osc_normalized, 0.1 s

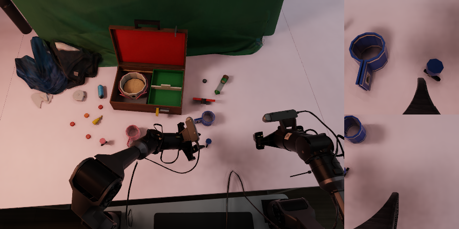R 236 -280 168, 46 2 -89, 8 -100 2, 100. L 264 -48 68, 16 -74 -65, -98 -20 -1, 43. Camera -2 56 903, 42 -1 -91, -7 -100 -2

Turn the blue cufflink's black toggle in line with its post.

[0.000, 0.000, 0.000, 0.000, 0.000, 0.000, -1.00, 0.004, -0.034, -0.028, -0.003, 0.001, -0.013, 0.16]
